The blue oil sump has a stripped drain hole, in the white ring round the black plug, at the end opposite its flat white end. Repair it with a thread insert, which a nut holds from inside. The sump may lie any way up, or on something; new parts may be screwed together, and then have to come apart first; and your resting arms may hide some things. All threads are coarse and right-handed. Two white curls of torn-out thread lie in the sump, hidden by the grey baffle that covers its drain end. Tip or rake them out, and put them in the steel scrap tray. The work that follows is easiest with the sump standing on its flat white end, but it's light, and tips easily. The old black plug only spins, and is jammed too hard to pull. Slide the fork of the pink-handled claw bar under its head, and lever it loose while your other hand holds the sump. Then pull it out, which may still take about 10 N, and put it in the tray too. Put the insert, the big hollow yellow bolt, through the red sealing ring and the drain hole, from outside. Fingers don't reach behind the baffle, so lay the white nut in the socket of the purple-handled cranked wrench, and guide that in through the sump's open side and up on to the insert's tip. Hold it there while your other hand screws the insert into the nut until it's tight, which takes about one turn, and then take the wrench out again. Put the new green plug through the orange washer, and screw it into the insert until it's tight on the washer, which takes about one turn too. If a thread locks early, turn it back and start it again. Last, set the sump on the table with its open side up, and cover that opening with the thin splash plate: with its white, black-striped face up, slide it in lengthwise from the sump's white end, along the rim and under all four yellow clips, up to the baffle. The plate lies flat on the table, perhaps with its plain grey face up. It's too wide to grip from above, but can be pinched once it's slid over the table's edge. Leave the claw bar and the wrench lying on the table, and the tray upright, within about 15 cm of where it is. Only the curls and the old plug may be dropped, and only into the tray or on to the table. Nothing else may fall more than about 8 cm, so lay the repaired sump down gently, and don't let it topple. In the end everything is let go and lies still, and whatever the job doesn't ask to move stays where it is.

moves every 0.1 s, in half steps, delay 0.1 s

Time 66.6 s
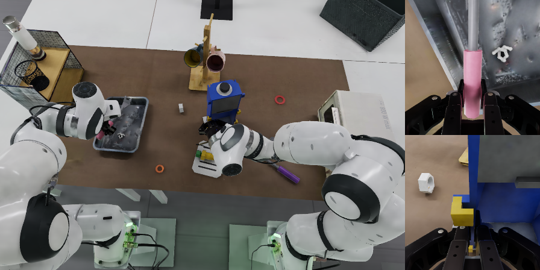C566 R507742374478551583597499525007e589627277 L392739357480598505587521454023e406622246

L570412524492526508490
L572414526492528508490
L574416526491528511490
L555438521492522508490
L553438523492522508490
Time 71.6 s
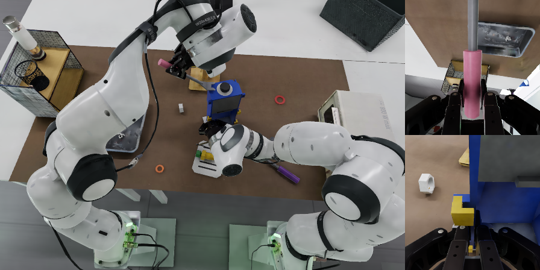C566 R507741374478551584597500525007e589627277 L470663381437575521489518402023e429632290

L515516509492502500490
L513512509
L506504506
hold
L502496498
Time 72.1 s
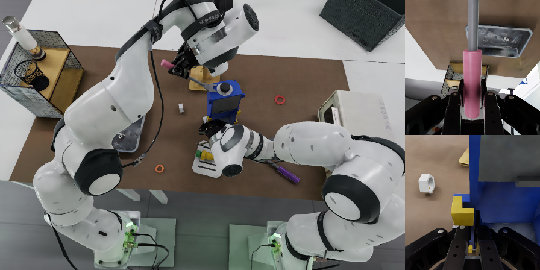C566 R507741374478551584597500525007e589627277 L472665382437576518488514402023e431634292

L500496496
L498496496
L496498496
L496498498
L496498498
L496498498
L496498498
L496498498
L496500498
L496500498
L496500498
L496502498
L496502498
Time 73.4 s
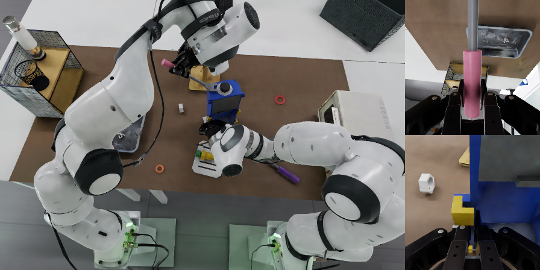C566 R507741374478551584597499525007e589627277 L473664382438576519488514402023e431634293

L496502500
L496502500
hold
hold
hold
hold
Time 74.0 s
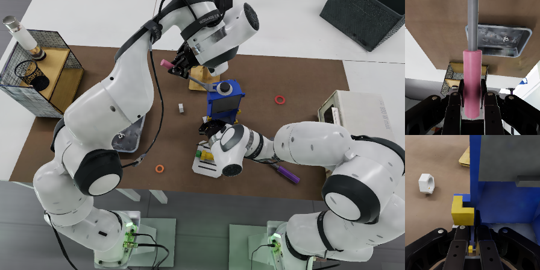C566 R507741374478551584597499525007e589627277 L472665382437575519488514402023e431634292

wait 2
L512508501502502494490
L522516501502502492490
L532516500502500492490
L536512500502500494490
L542510499502498494490
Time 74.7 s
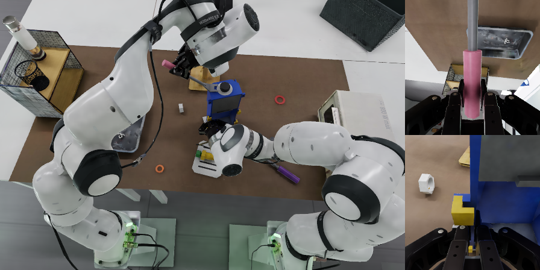C566 R507741374478551584597499525007e589627277 L473665382438576520487515402023e431634292

L546510499
L546510503
L538508506
L535506508
L535504508
